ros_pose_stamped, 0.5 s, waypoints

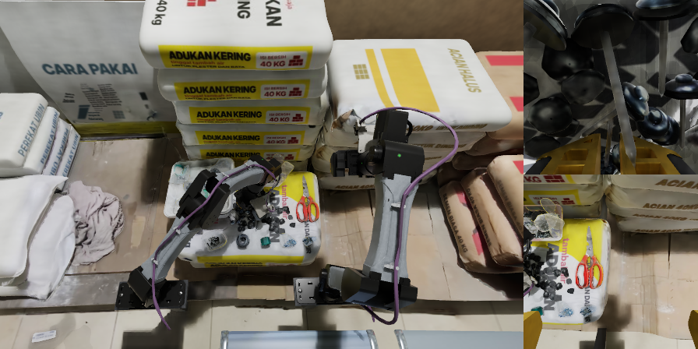R 273 -316 381, 47 -2 -88, 0 -100 2, 93. L 324 -6 15, -6 30 -95, -64 72 26, 8. Camera -113 -43 1036, 48 -3 -88, -2 -100 2
right_pose: {position: {x: 0.2725, y: -0.3156, z: 0.3813}, orientation: {x: 0.970, y: 0.003, z: 0.243, w: 0.009}}
right_gripper: {position: 0.0930}
left_pose: {position: {x: 0.3242, y: -0.0056, z: 0.0152}, orientation: {x: -0.342, y: 0.927, z: 0.151, w: 0.026}}
left_gripper: {position: 0.0080}

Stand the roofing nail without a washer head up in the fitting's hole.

right_pose: {position: {x: 0.2725, y: -0.3154, z: 0.3815}, orientation: {x: 0.970, y: 0.004, z: 0.243, w: 0.008}}
left_pose: {position: {x: 0.3181, y: 0.0016, z: -0.0014}, orientation: {x: -0.339, y: 0.925, z: 0.172, w: 0.012}}
left_gripper: {position: 0.0000}
